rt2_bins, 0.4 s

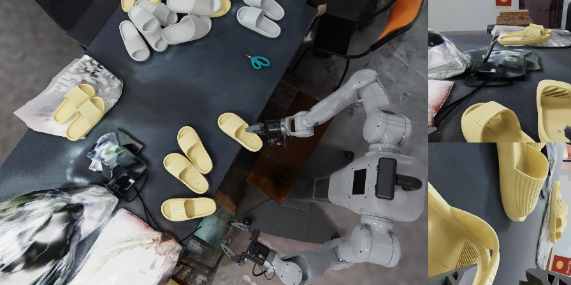R 463 -177 102, 90 20 -40, 38 11 92, 32. L 461 291 225, 92 -29 -26, -30 -95 -2, 79. Camera 548 165 1355, 4 -19 -98, -98 -21 0

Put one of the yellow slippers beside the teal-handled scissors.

0 135 129 124 128 128 128 152 128 128 128 128 128 128 0
